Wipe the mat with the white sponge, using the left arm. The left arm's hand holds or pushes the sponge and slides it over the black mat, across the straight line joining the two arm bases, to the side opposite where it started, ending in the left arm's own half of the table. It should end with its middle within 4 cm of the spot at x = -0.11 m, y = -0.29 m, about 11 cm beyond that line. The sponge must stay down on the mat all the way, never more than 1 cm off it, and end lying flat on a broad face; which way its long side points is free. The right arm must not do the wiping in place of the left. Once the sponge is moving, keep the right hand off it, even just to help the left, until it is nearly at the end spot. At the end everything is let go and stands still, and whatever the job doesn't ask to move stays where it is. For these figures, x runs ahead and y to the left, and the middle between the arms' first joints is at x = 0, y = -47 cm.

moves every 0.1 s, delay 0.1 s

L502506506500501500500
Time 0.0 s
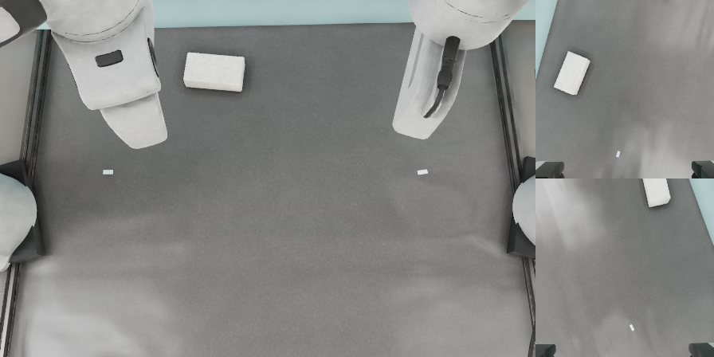C574 R544619310497600499530502595078e656535276 L467621309500600501529501404077e358534276

L503513511500503500500
L506525522500505500500
L508532527500506500500
L510539535500507500500
L511543537500508500500
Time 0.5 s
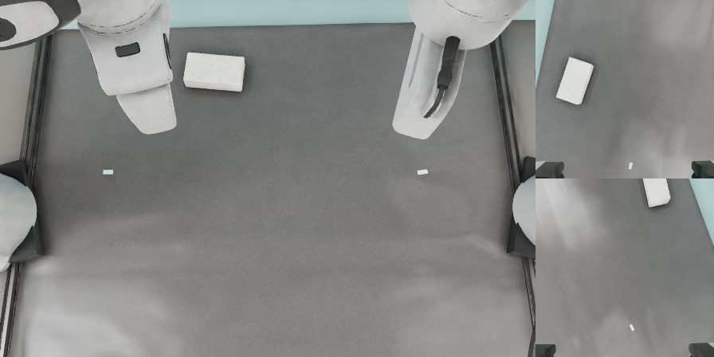C574 R544619310497600499530502595078e656535276 L469632318500600501522501402077e368531280

L512545539500509500500
L513546538500509500500
L512546537500509500500
L512546536499509500500
L511547534499508500500
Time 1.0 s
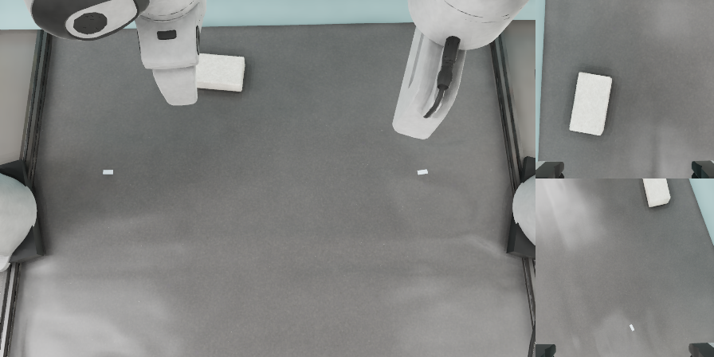C574 R544619310497600499530502595078e656535276 L474655337500600501506501400077e396529292

L512548533500508500500
L510545526500508500500
L508540521499507500500
L505527512499504499500
L503520507500503499500
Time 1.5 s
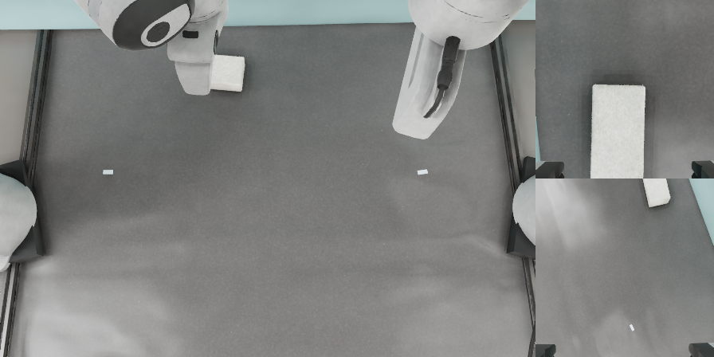C574 R544619310497600499530502595078e656535276 L478677351499600500493500400077e422538303

L501509501
L501504499
hold
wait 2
L500512501
L500525501
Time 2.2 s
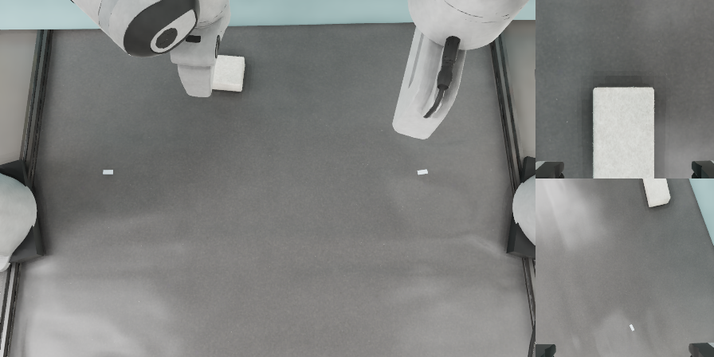C574 R544619310497600499530502595078e656535276 L479681352500600500491500400077e427541306

L500534502
L502534501
L502522501
L501516501
L501508501500500500468
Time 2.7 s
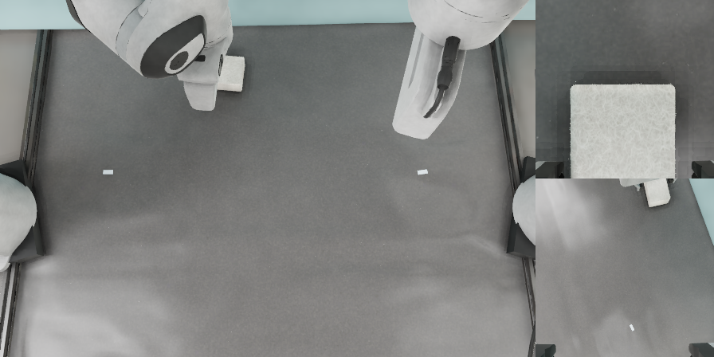C574 R544619310497600499530502595078e656535276 L478695352500600500491500400077e435548311

L501504500500500500468
L501502500500500500482
hold
hold
hold
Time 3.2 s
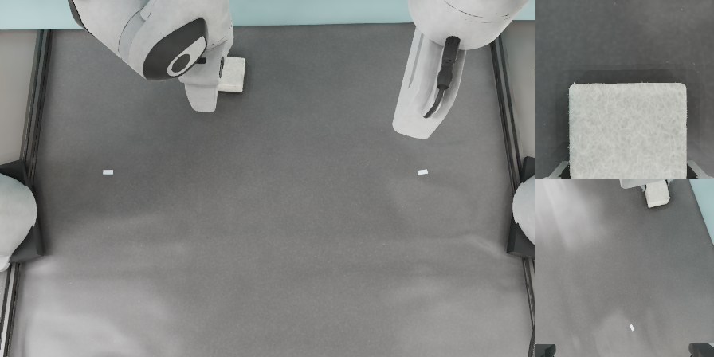C574 R544619310497600499530502595078e656535276 L478696352500600500491500400048e436550312

L500502500500500500507
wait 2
L499501494
L498501488
L495501474
L493500464
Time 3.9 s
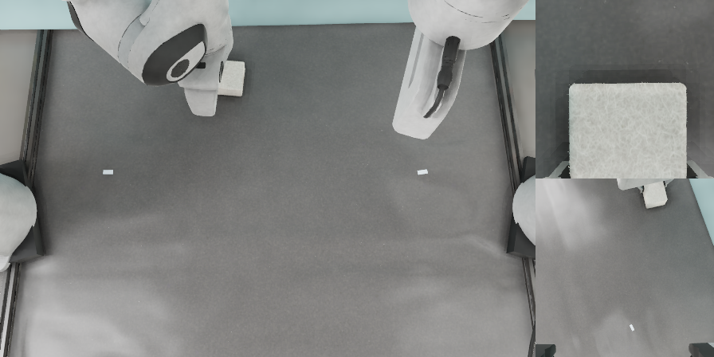C574 R544619310497600499530502595078e656535276 L478697349500600500490500400048e437550312

L490500453
L489501448
L488501445
L488501444
L488502444
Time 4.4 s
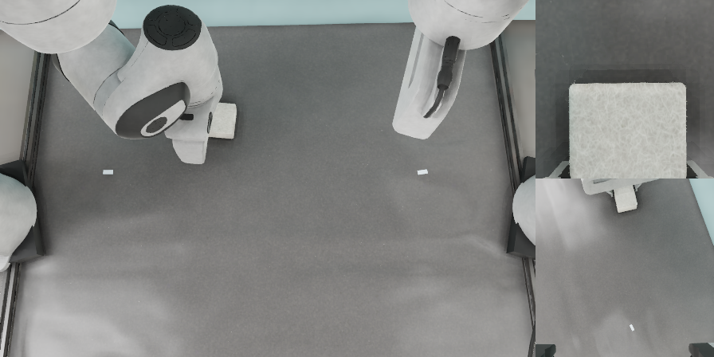C574 R544619310497600499530502595078e656535276 L474697327501600500490500400048e436546303

L487502445
L487502445
L487501445
L488501444
L488502444
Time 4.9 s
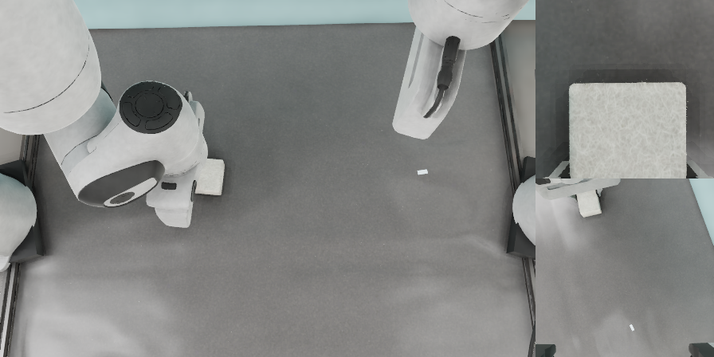C574 R544619310497600499530502595078e656535276 L469697300501600500491500400048e437545292

L488502445
L487502446
L487502446
L488502445
L489503451
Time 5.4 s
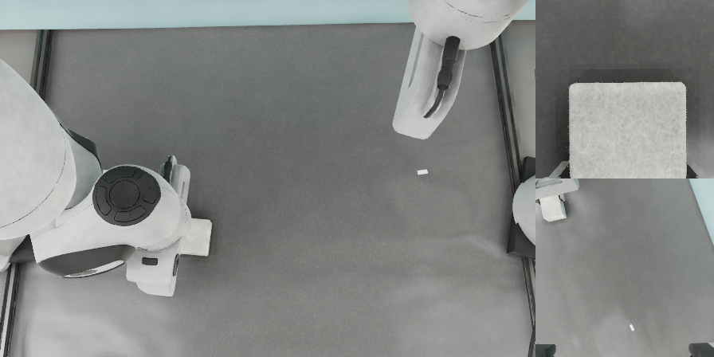C574 R544619310497600499530502595078e656535276 L464697274501600500491500400048e437544278

L490503458
L493503472
L495502479
L497502489
L498502495
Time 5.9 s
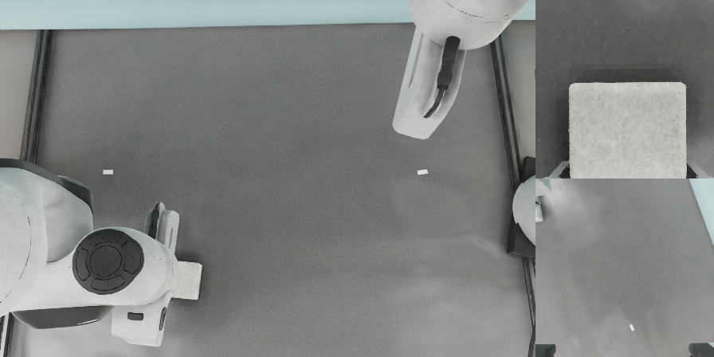C574 R544619310497600499530502595078e656535276 L461697258501600500491500400048e435545267

L499502499
hold
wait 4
L499502500500500501530
L499502500500500501530
L500501500500500500518
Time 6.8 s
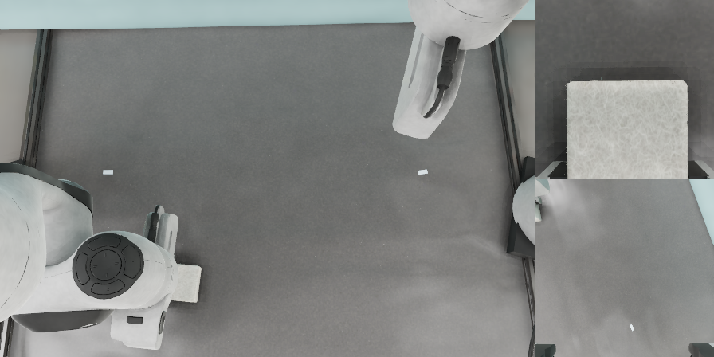C574 R544619310497600499530502595078e656535276 L461697258500600500491500400069e435545266

hold
hold
hold
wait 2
L500491500
L500483500
